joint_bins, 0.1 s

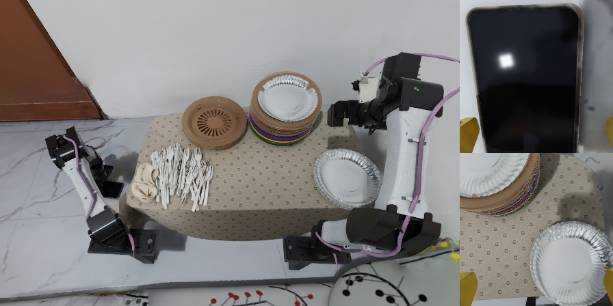R joints -12 77 99 -82 -7 -11, 283 -352 633, 50 2 -87, 2 -100 -1, 94. L joints 37 169 97 -11 -12 -46, 323 599 35, -5 22 -97, 99 -10 -7, 94. Camera -172 -28 1167, 53 1 -85, 4 -100 1

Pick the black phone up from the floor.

128 128 128 128 128 128 255 128 129 128 127 128 128 255
